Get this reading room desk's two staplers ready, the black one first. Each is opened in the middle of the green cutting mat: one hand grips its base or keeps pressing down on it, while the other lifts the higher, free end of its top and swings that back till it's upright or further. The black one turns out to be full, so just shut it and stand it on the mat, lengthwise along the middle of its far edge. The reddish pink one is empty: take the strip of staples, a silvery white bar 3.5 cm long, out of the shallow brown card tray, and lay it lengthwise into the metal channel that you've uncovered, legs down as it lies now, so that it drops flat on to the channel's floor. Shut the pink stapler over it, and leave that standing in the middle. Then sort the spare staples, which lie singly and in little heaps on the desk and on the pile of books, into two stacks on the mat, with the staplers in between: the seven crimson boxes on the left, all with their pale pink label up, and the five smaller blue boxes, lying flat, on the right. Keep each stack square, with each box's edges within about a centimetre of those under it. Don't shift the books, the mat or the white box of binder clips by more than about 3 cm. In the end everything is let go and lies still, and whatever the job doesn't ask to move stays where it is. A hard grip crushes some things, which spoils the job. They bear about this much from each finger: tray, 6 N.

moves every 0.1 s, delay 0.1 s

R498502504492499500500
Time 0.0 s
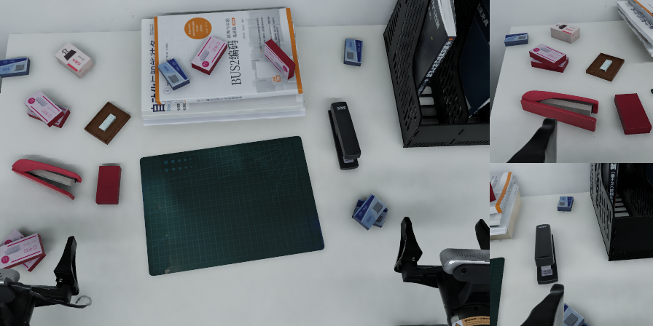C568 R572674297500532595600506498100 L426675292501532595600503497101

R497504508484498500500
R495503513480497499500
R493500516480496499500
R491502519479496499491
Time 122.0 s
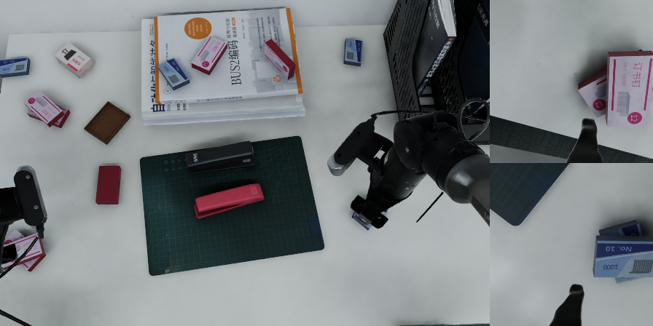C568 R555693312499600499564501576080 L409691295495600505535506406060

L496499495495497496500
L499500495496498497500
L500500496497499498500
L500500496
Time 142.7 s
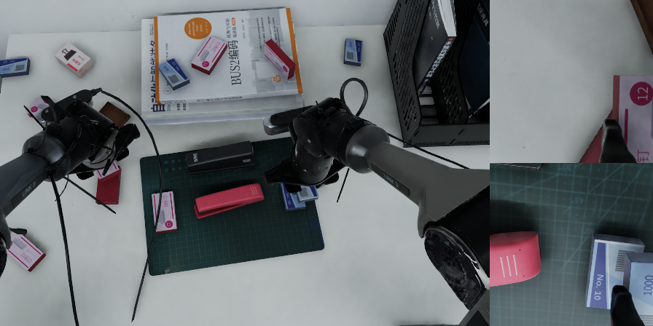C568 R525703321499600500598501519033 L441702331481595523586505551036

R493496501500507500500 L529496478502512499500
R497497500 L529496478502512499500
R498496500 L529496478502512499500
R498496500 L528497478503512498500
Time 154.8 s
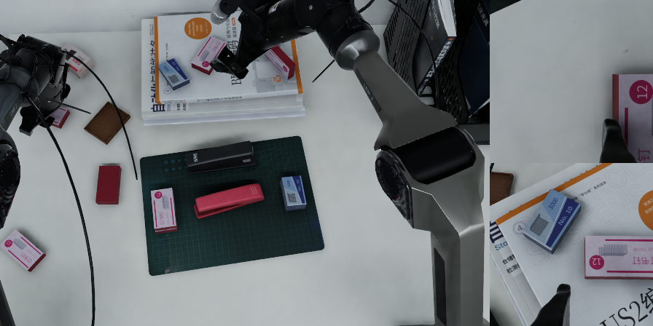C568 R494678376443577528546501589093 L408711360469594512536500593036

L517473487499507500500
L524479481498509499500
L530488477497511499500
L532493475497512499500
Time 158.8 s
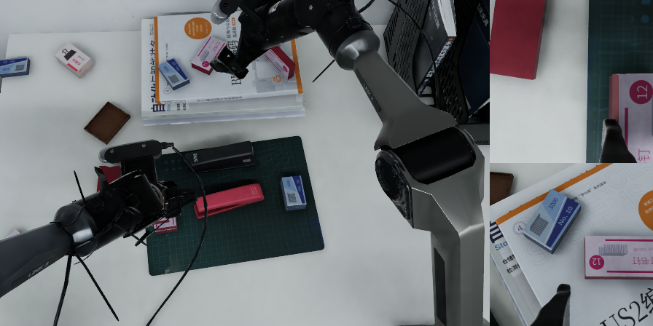C568 R494678376443577528546501589093 L464699312493595532598501518036

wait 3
R495507502 L504505500500501499500
R490514505 L508510500
R484522508500500501500 L507513500
R481531510 L504516499
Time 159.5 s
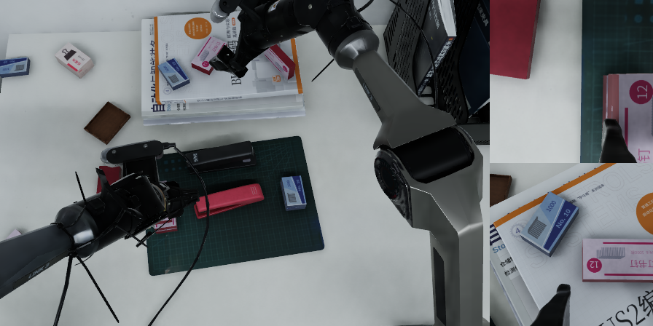C568 R493679377442576529546501589093 L466699313495594533598500518036

R479532509 L501514499
R479529509 L499511499
R482523508 L499509499
R486519507 L499509498
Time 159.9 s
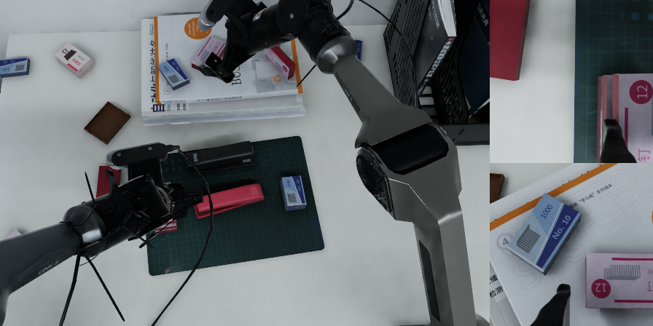C568 R488687379442576528545502589093 L466701313495594533598499518036

R491514504 L498508498
R495510503 L498507498
R497508502 L498507498
R497507502 L498507498
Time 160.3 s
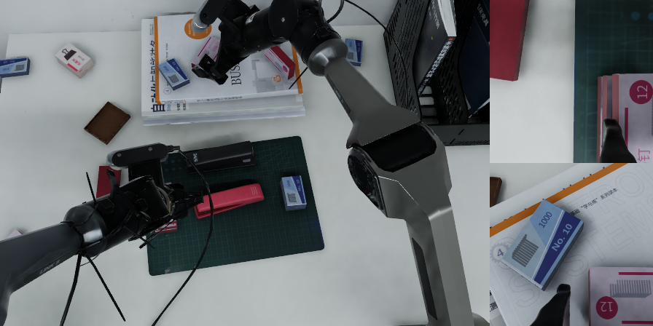C568 R485689380441576528545502589093 L466702313495594533598499518036

R497508501500501500494 L498507498499502501527
R497508501500501500494 L498505499499501501527
R498507501500500500489 L499503499500501501516
R499506499499500500489 L499502500
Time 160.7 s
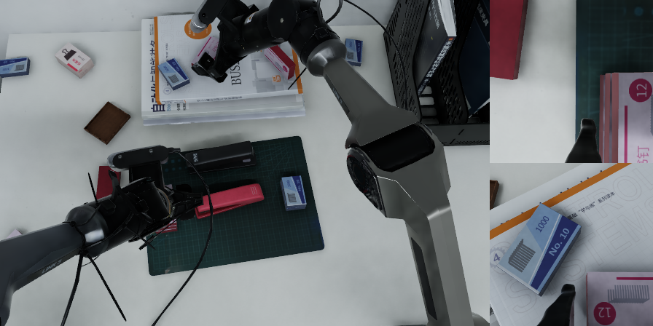C568 R485690381441576529546501589086 L466703312495594533599500517061

R500504499499500500489
R500502499500500500489
R500501499500500500489
R500500499500500500489
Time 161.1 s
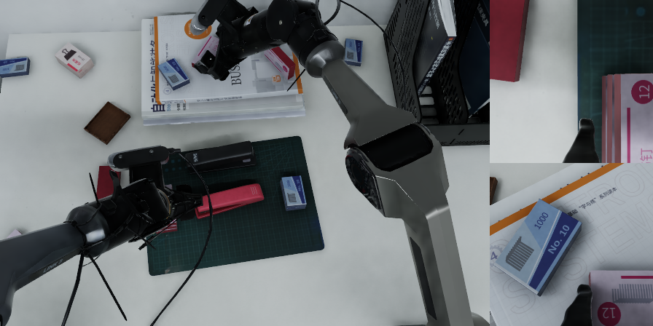C568 R485691380442576529546502589068 L466703313494594533599500516062

R500499500500500500489
R500499500500500500494
R500499500500500500494
R500499500500500500494
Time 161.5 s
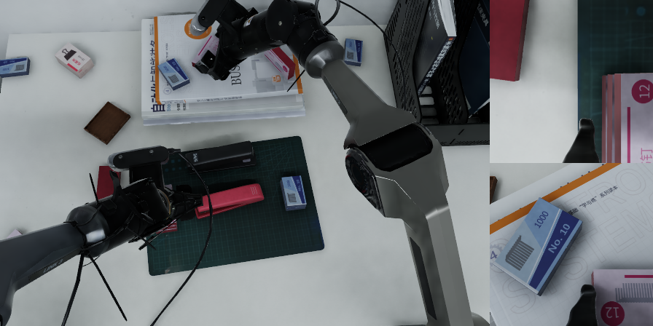C568 R485691380442576529546502589067 L466703312494594533599500516062

R500499500500500500505
hold
hold
L500489496
L500479492
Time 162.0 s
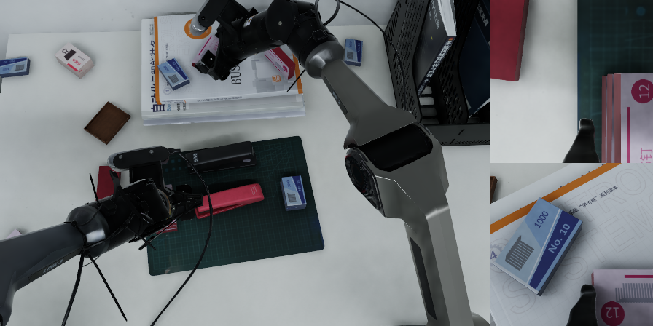C568 R485691380442576529546502589067 L466703312495594533599500516062

L493473488499498500500
L485470486499496500500
L476479487499494500500
L468489487499492501500
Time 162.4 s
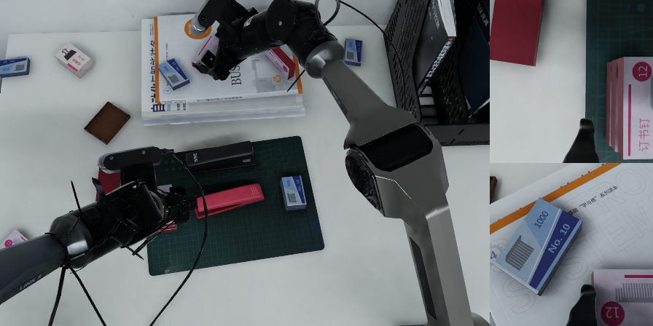C568 R485691380442576529546502589067 L464696309494594533598500518062

R500489499 L463497487498491501500
R500478498 L461499488498489501500
R497472488500497500500 L461498488498489500500
R494470479500494500500 L461498488499488500500
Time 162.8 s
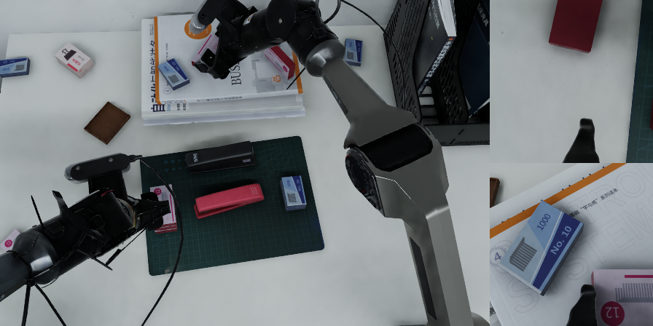C568 R485689380442577528546503589067 L453695305490594531596502526062

R490475470501492500500 L462498488499487500500
R489485465501490500500 L462499488499487500500
R488492462500489500500 L462499488500485499500
R488494464501490501500 L462499487500485499500
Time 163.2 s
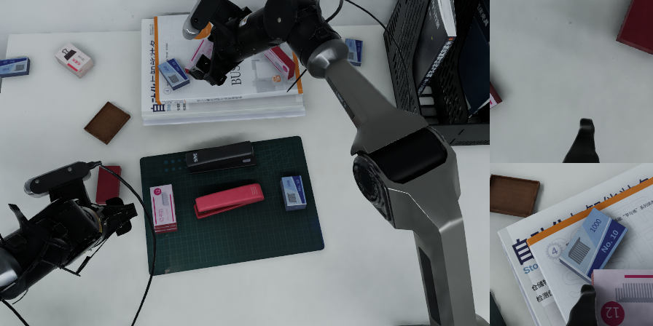C568 R482683370440577522538503592067 L440695301485594529592502539062

R488494466502491501500 L462499487500483499500
R488494466502491502500 L463499487500483499500
R488495466502491502500 L463499487500481499500
R488496466502490502500 L463499487500481499500
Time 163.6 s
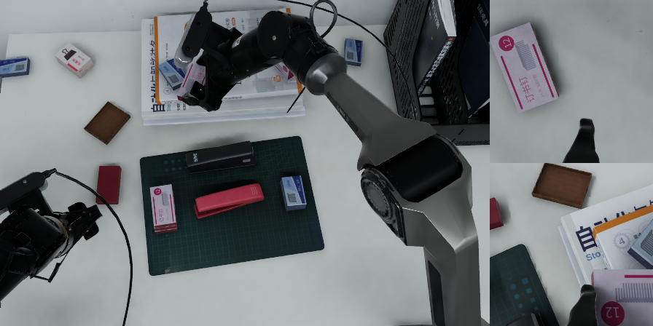C568 R479682358438577515528503596067 L428695297480594527583501556062

R488499466503490502500 L463500487500480499500
R488500466503491502500 L464500487500479500500
R488502466502491501500 L471499488500482500500
R489503467502491501500 L477499490500485499500
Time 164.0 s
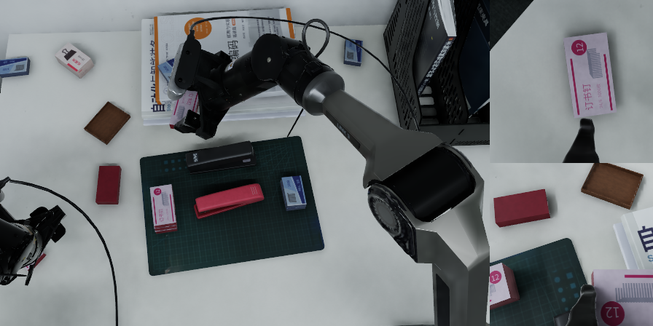C568 R476683346436576508516503599067 L416695294475594523569501573062

R489504467502491501500 L486499493500491499500
R489506467502491501500 L493499495500495499500
R489507467502491501500 L498498497
R489508467502491501500 L500498498
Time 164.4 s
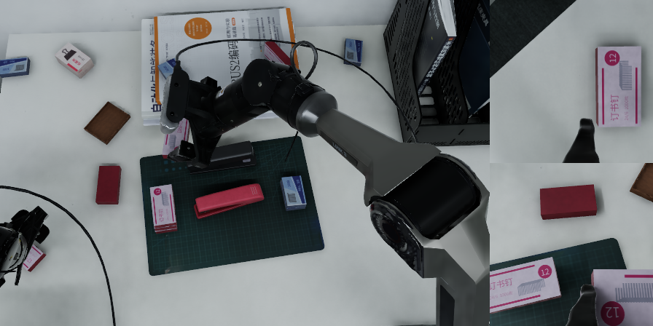C568 R472686333436576501504502600067 L411695292473594520561501579062

R490510468502491501500 L500499498
R491509471502492501500 L500499498
R493506479501494501500
R494505483501495501500
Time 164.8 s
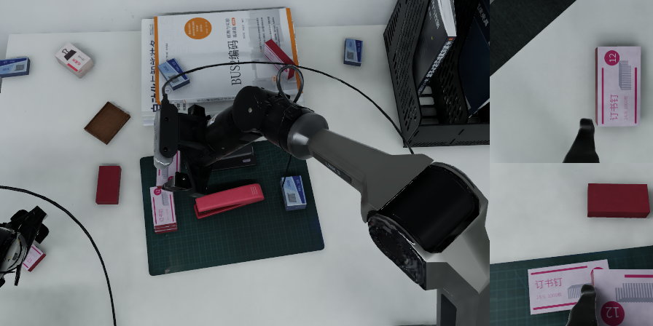C568 R469690323436576496495501600067 L411695292473594520561500579062

R495504485501496501500
R496505486501496500500
R497504488501497500500
R497503490501497500500
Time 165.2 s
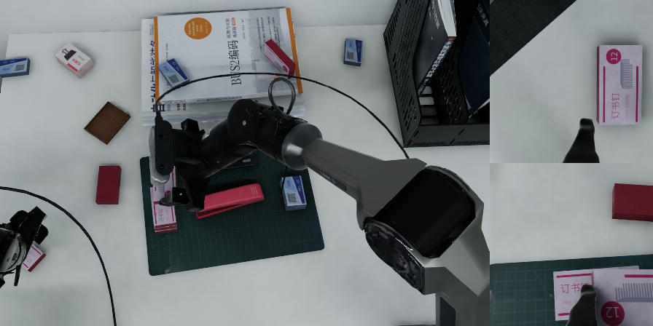C568 R468692318436577493489501599067 L411695291473594520561500580062

R498503492
R498502492500498501500
R498503492
R498503492500498500500
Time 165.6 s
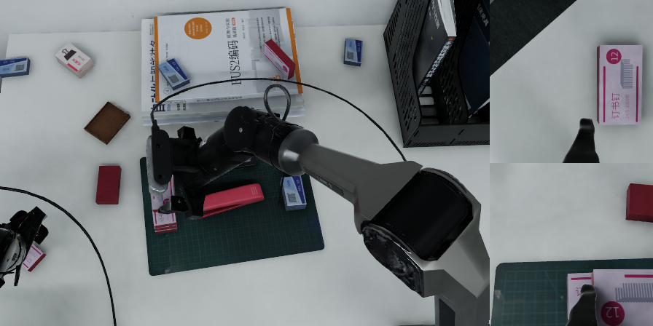C568 R467693316436577491487501599067 L411695291473594520561500580062

R499502495
R500501497
R501501498
R501501499
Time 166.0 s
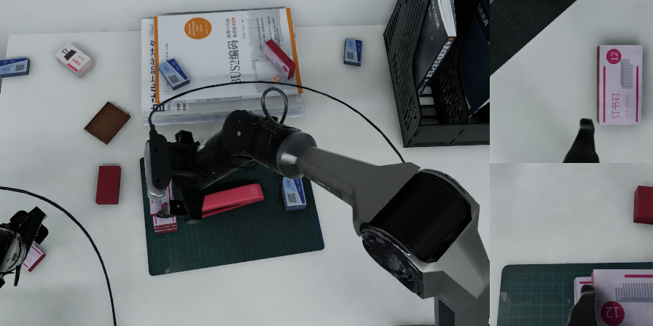C568 R467694314436577491486501599067 L411695291473594520561500580062

R501501499
R501501499
R501501499
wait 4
R497504495501499501500 L498508502
R494509490 L496517505
